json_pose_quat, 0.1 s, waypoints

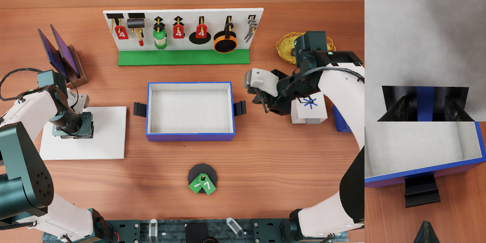R 337 -172 116, 9 49 -87, 98 -19 -1, 0. L 284 331 20, -1 0 -100, 1 -100 0, 33. Camera 56 26 795, 32 1 -95, -1 -100 -1
{"right": {"position": [0.337, -0.172, 0.116], "rotation": [0.166, -0.747, -0.614, -0.195], "gripper": 0.000}, "left": {"position": [0.284, 0.331, 0.020], "rotation": [0.002, 1.000, 0.006, -0.004], "gripper": 0.033}}

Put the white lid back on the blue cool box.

{"right": {"position": [0.338, -0.172, 0.116], "rotation": [0.166, -0.749, -0.611, -0.193]}, "left": {"position": [0.285, 0.332, 0.019], "rotation": [-0.002, 1.000, 0.006, 0.002], "gripper": 0.032}}
